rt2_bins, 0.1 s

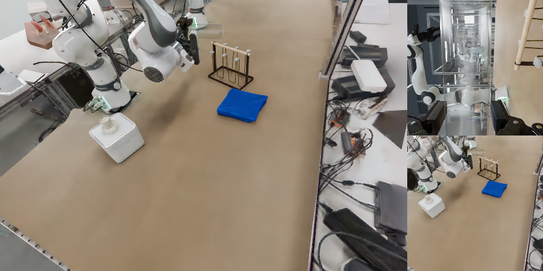R 377 267 295, -9 100 -1, 0 -1 -100, 59. Camera 844 -537 645, -35 55 -76, 90 41 -11

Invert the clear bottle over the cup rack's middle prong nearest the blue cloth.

0 134 130 128 130 114 124 177
